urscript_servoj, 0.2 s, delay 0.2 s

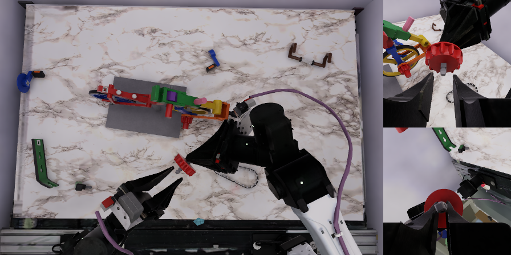R joints 26 92 87 -46 -41 71, 286 -13 273, 14 81 -57, -45 -46 -77, 12. L joints -48 54 35 21 -3 -15, 242 36 274, 70 -71 3, -69 -67 26, 23. Camera 301 0 853, 8 -1 -100, 0 -100 1
servoj([0.4478, 1.6008, 1.5228, -0.7999, -0.7220, 1.2471]) # right
rq_move(221) # right
servoj([-0.8452, 0.9386, 0.6143, 0.3619, -0.0452, -0.2647]) # left
rq_move(189) # left

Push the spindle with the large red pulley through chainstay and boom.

rq_move(255) # right
servoj([-0.8370, 0.9920, 0.6425, 0.4002, -0.0292, -0.2914]) # left
rq_move(191) # left
